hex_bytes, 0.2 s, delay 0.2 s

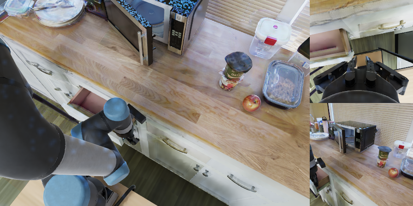R -114 913 297, 3 100 -2, 75 -3 -67, 30. Camera 879, 0 89 46, 100 0 0

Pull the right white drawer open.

807801808808803801A4C
